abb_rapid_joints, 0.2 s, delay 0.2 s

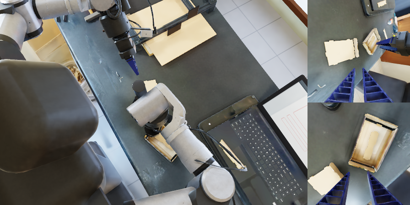R joints -76 -39 73 -115 -67 89 59, 287 -57 89, 10 -8 -99, -83 -56 -4, 40. L joints -30 59 -21 -95 106 76 90, 340 142 149, -3 -74 -67, -35 -62 71, 17. Camera 159 -212 1043, 17 24 -96, 81 -59 0
T_ROB_R: MoveAbsJ [-75.6,-38.9,73.1,-114.8,-66.9,89.2,58.6], vmax, fine, tool0;
T_ROB_R: g_MoveTo 40.0;
T_ROB_L: MoveAbsJ [-30.3,59.2,-21.4,-95.4,106.2,76.3,90.3], vmax, fine, tool0;
T_ROB_L: g_MoveTo 17.3;

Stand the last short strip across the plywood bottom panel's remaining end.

T_ROB_R: MoveAbsJ [-69.4,-49.1,69.4,-118.5,-69.3,84.7,61.8], vmax, fine, tool0;
T_ROB_R: g_MoveTo 39.9;
T_ROB_L: MoveAbsJ [-30.8,58.4,-22.1,-96.1,105.5,75.8,89.5], vmax, fine, tool0;
T_ROB_L: g_MoveTo 16.4;
